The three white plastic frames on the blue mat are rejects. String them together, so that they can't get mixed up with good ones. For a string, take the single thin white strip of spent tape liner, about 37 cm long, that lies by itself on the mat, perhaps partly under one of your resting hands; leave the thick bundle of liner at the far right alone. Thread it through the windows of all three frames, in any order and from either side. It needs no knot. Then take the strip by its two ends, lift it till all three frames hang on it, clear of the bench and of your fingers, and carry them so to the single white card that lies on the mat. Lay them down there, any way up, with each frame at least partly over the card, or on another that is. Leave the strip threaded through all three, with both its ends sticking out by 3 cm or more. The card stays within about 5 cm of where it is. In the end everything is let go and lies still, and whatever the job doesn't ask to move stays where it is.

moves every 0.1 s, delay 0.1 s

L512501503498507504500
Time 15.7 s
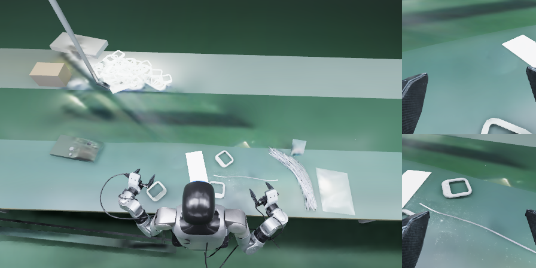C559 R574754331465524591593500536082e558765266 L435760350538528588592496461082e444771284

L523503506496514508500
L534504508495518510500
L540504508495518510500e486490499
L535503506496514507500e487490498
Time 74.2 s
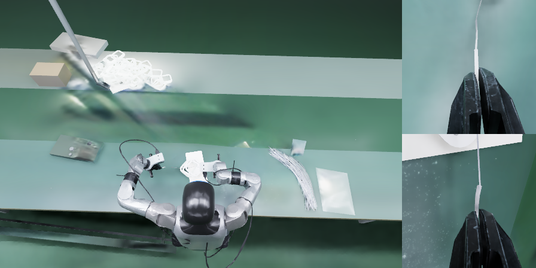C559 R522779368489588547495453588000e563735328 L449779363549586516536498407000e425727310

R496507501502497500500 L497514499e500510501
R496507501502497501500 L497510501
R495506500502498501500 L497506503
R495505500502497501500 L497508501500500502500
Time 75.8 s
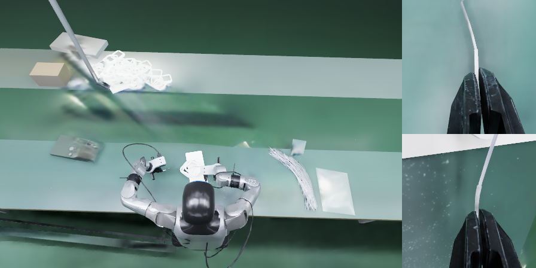C559 R523789368489588547493452588000e563741326 L449790364546588515535498407000e426733312

R495502500501497501500 L497508498
R494502499501497501500 L498507498
R494500499501497501500 L499505497
R495499500 L498503498
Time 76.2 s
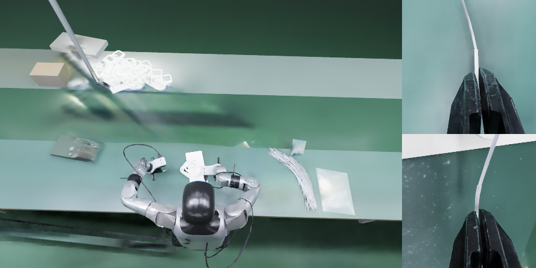C559 R523790368489588547493452588000e563742326 L449792364545588516536499407000e426734312

R494498500 L498502498
R494497500 L498502498
R494497499 L498502497
R494497499 L499502498
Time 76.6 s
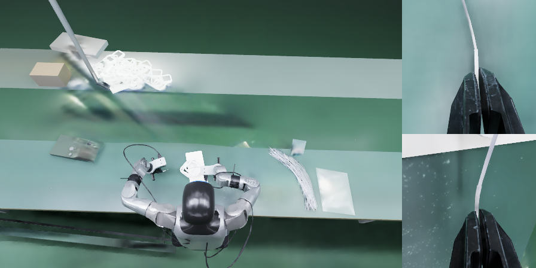C559 R523790368489588547493452588000e563742325 L448792364544588516536499407000e426734312

R495498499
R496498499
R498499499
hold
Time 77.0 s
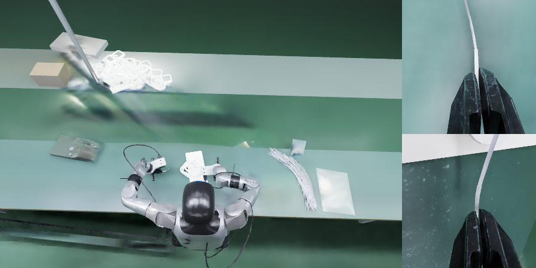C559 R522790368487587548492451587000e563742326 L448793363544589515536499407000e426734312

hold
hold
hold
R500500500500500500526 L500499500499500500526
R500500500500500500526 L500500500499500500526
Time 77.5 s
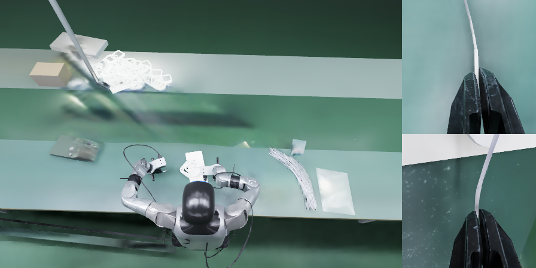C559 R522790368487587548492451587008e563742326 L448793363544589515536499407008e426734312

R500500500500500500517 L500500500500500500517
hold
hold
hold
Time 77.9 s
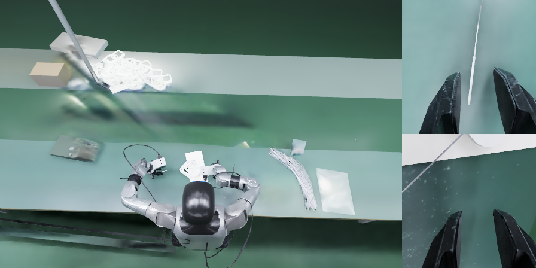C559 R522789368487587548492451587025e563742326 L448793363543589515536499407025e426734312

hold
R506498500500500500507 L497496500500500500507
R511495500500500500507 L494492499500500500507
R514493499 L492490499
